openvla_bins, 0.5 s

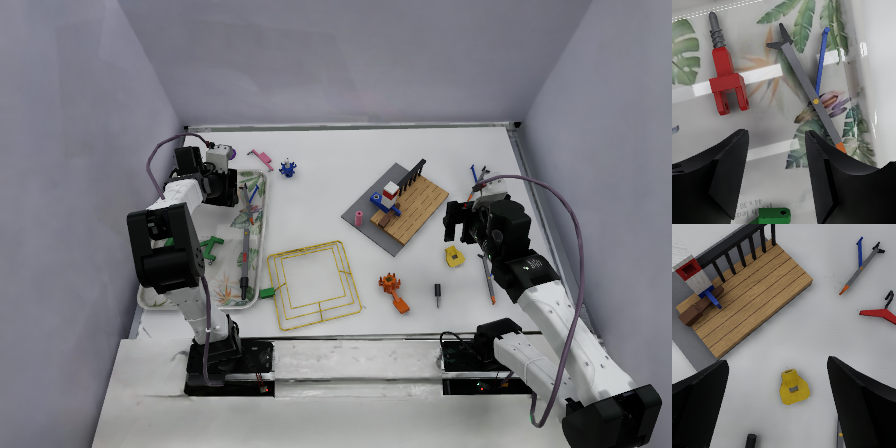R 300 -17 883, -12 -56 82, 99 -14 5, 82. L -310 -78 1069, 17 -16 97, 98 16 -15, 47. Camera 959, 0 -50 -87

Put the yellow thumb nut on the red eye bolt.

129 129 129 130 128 126 254 118 136 132 130 120 114 150
